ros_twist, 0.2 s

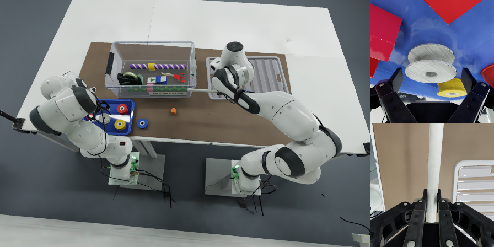R 366 -167 251, -1 0 -100, 100 7 -1, 17. L 243 556 25, -39 -43 -82, 75 -66 -1, 88. Camera -240 -4 1171, 39 2 -92, 7 -100 1

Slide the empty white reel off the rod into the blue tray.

right_twist: {linear: {x: -0.002, y: 0.005, z: -0.056}, angular: {x: 0.20, y: 0.00, z: 0.04}}
right_gripper: {position: 0.000}
left_twist: {linear: {x: 0.027, y: 0.006, z: 0.046}, angular: {x: 0.04, y: -0.06, z: -0.17}}
left_gripper: {position: 0.088}
